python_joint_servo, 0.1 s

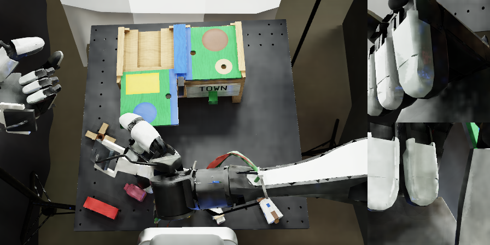R joints -15 -100 52 139 69 -11, 406 127 122, 99 16 -3, 2 1 100, 7, tips 40 88 65, 40 56 69, 22 74 4, 36 74 -10, 49 73 -28. L joints 31 -37 77 -68 41 -31, 506 260 216, 82 -52 25, 8 -34 -94, 34, tips 24 -101 84, 23 -40 86, 23 -73 23, 39 -70 12, 57 -68 2. Camera 129 -10 839, 35 4 -94, 0 -100 -5
right.servo_j([-0.259, -1.746, 0.916, 2.419, 1.210, -0.187])
right.gripper.move(0.007)
right.move_thumb(0.040, 0.088, 0.065)
right.move_index(0.040, 0.056, 0.069)
right.move_middle(0.022, 0.074, 0.004)
right.move_ring(0.036, 0.074, -0.010)
right.move_little(0.049, 0.073, -0.028)
left.servo_j([0.542, -0.647, 1.340, -1.183, 0.711, -0.544])
left.gripper.move(0.034)
left.move_thumb(0.024, -0.101, 0.084)
left.move_index(0.023, -0.040, 0.086)
left.move_middle(0.023, -0.073, 0.023)
left.move_ring(0.039, -0.070, 0.012)
left.move_little(0.057, -0.068, 0.002)

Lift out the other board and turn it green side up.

right.servo_j([-0.251, -1.727, 0.948, 2.445, 1.173, -0.248])
right.gripper.move(0.000)
right.move_ring(0.036, 0.074, -0.011)
left.gripper.move(0.040)
left.move_thumb(0.025, -0.100, 0.084)
